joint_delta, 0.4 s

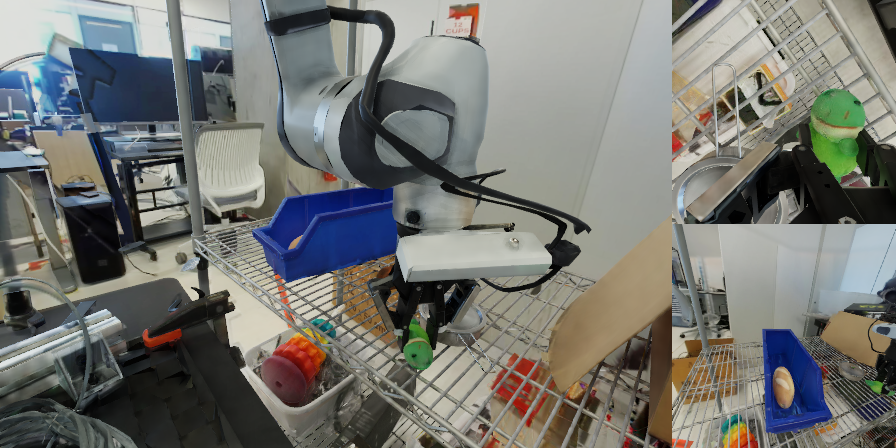R joints 3 35 -5 -127 8 164 -69, 542 -26 38, 2 -1 -100, -88 48 -2, 34. Camera 231 -254 333, 56 75 -35, 80 -59 3

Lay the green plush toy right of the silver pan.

R465488466544526427587467
